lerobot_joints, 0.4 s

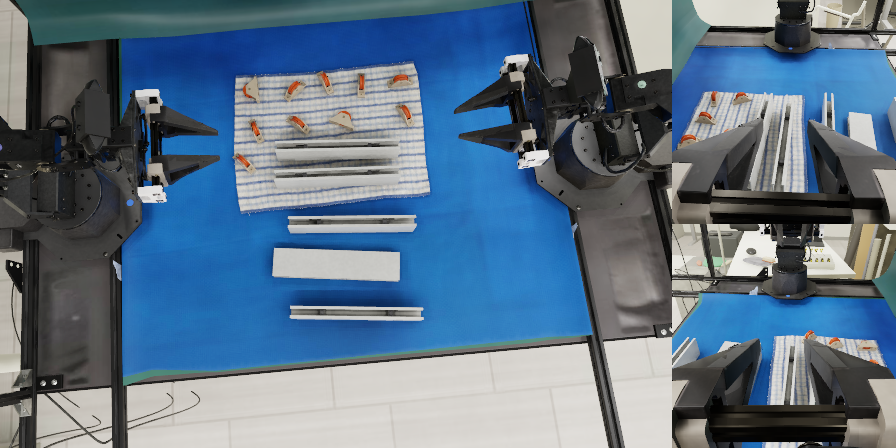R joints 1 -56 70 -8 -9 6, -4 -186 271, -3 100 -9, 100 3 3, 33. L joints 0 -56 69 1 -2 -2, 1 187 262, 1 -98 -18, -100 -1 0, 33. Camera -284 25 959, 21 -1 -98, -10 -100 -1
{"right_j1.pos": 1.1, "right_j2.pos": -55.9, "right_j3.pos": 70.4, "right_j4.pos": -8.2, "right_j5.pos": -9.3, "right_j6.pos": 6.1, "right_grip.pos": 55, "left_j1.pos": 0.0, "left_j2.pos": -56.2, "left_j3.pos": 69.1, "left_j4.pos": 1.2, "left_j5.pos": -2.4, "left_j6.pos": -1.5, "left_grip.pos": 56}

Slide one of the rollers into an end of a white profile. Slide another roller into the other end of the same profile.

{"right_j1.pos": -0.1, "right_j2.pos": -52.5, "right_j3.pos": 65.1, "right_j4.pos": -4.4, "right_j5.pos": 5.1, "right_j6.pos": 3.9, "right_grip.pos": 54, "left_j1.pos": 5.0, "left_j2.pos": -51.6, "left_j3.pos": 63.8, "left_j4.pos": -16.1, "left_j5.pos": 10.7, "left_j6.pos": 15.9, "left_grip.pos": 54}
